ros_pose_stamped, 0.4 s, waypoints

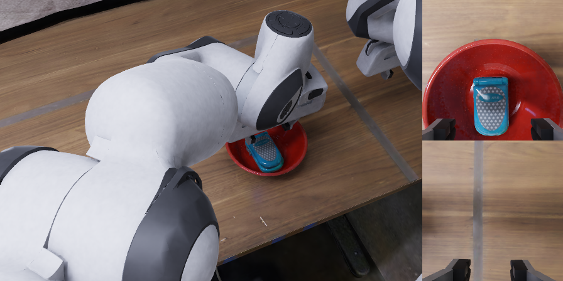R 473 -569 141, 0 0 -100, 0 -100 0, 36. L 471 -288 90, 0 1 -100, 0 -100 -1, 66. Camera 22 29 883, 50 -22 -84, -40 -92 0
right_pose: {position: {x: 0.4726, y: -0.5689, z: 0.1408}, orientation: {x: 1.000, y: 0.001, z: 0.002, w: 0.001}}
right_gripper: {position: 0.0357}
left_pose: {position: {x: 0.4706, y: -0.2882, z: 0.0899}, orientation: {x: -1.000, y: -0.001, z: -0.001, w: 0.003}}
left_gripper: {position: 0.0659}

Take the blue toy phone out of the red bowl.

right_pose: {position: {x: 0.4726, y: -0.5689, z: 0.1408}, orientation: {x: 1.000, y: 0.001, z: 0.002, w: 0.000}}
right_gripper: {position: 0.0364}
left_pose: {position: {x: 0.4643, y: -0.2853, z: 0.0348}, orientation: {x: -1.000, y: -0.007, z: 0.002, w: 0.002}}
left_gripper: {position: 0.0674}
